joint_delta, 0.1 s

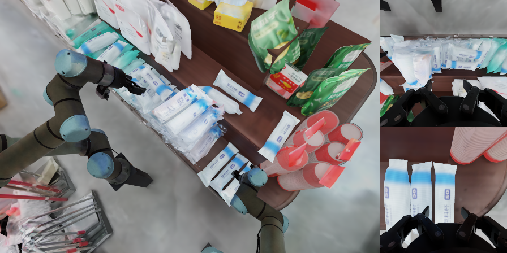R joints 100 -68 122 -144 -90 -170, 459 -170 87, 0 0 -100, 0 -100 0, 88. L joints 73 -127 113 -105 -81 -15, 377 454 525, 49 1 -87, -2 100 0, 88. Camera 236 -54 1188, 22 29 -93, 71 -71 -5

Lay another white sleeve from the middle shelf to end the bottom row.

R508494492513500501500
